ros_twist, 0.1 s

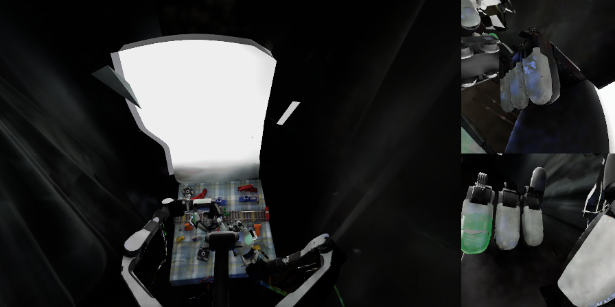R 342 7 238, 31 92 -25, -30 -16 -94, 68, tips 51 125 67, 59 32 75, 27 85 -6, 44 78 -15, 57 75 -29. L 371 49 200, -81 -44 39, 48 -88 2, 52, tips 37 -110 74, 41 -36 82, 19 -77 4, 34 -75 -9, 48 -74 -22. Camera -47 -45 1183, 64 0 -77, -3 -100 -3

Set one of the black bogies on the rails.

right_twist: {linear: {x: -0.008, y: 0.011, z: -0.006}, angular: {x: 0.00, y: 0.00, z: 0.00}}
right_gripper: {position: 0.074}
right_thumb: {thumb_x: 0.000, thumb_y: 0.000, thumb_z: 0.000}
right_index: {index_x: 0.000, index_y: 0.000, index_z: 0.000}
right_middle: {middle_x: 0.000, middle_y: 0.000, middle_z: 0.000}
right_ring: {ring_x: 0.000, ring_y: 0.000, ring_z: 0.000}
right_little: {little_x: 0.000, little_y: 0.000, little_z: 0.000}
left_twist: {linear: {x: 0.012, y: -0.038, z: -0.003}, angular: {x: 0.00, y: 0.16, z: 0.02}}
left_gripper: {position: 0.037}
left_thumb: {thumb_x: 0.000, thumb_y: 0.000, thumb_z: 0.000}
left_index: {index_x: 0.000, index_y: 0.000, index_z: 0.000}
left_middle: {middle_x: 0.000, middle_y: 0.000, middle_z: 0.000}
left_ring: {ring_x: 0.000, ring_y: 0.000, ring_z: 0.000}
left_little: {little_x: 0.000, little_y: 0.000, little_z: 0.000}
